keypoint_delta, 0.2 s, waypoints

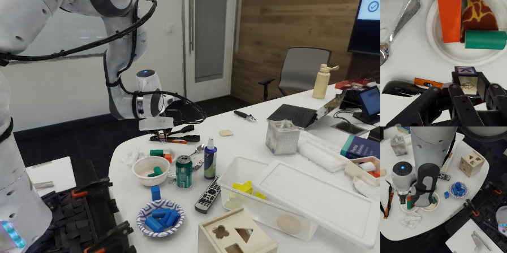R -132 519 968, 9 94 33, -100 10 0, 28. Camera 628, 0 44 90, 100 1 0

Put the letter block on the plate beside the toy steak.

R504513512469502505525496505
